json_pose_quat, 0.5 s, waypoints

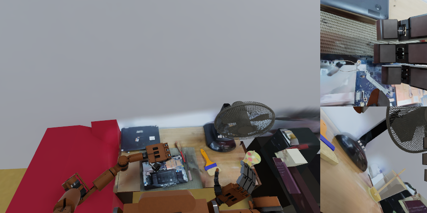R 322 -430 129, 93 0 -36, 2 100 5, 114, tips -129 -30 147, -226 -162 111, -204 -195 108, -177 -221 95. L 441 3 48, 5 25 -97, 86 -49 -9, 10, tips -136 68 121, -117 89 116, -82 103 112, -60 128 102. Camera -61 17 1226, 67 -3 -74, -6 -100 -1
{"right": {"position": [0.322, -0.430, 0.129], "rotation": [0.567, 0.020, 0.823, 0.015], "gripper": 0.114, "thumb": [-0.129, -0.030, 0.147], "index": [-0.226, -0.162, 0.111], "middle": [-0.204, -0.195, 0.108], "ring": [-0.177, -0.221, 0.095]}, "left": {"position": [0.441, 0.003, 0.048], "rotation": [0.098, -0.860, -0.493, -0.082], "gripper": 0.010, "thumb": [-0.136, 0.068, 0.121], "index": [-0.117, 0.089, 0.116], "middle": [-0.082, 0.103, 0.112], "ring": [-0.060, 0.128, 0.102]}}

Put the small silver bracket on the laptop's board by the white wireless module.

{"right": {"position": [0.322, -0.432, 0.129], "rotation": [0.567, 0.020, 0.824, 0.015], "index": [-0.225, -0.162, 0.112], "middle": [-0.203, -0.194, 0.109]}, "left": {"position": [0.441, 0.005, 0.040], "rotation": [0.095, -0.862, -0.491, -0.080], "gripper": 0.009, "thumb": [-0.135, 0.067, 0.121], "index": [-0.117, 0.089, 0.117], "ring": [-0.060, 0.127, 0.102]}}
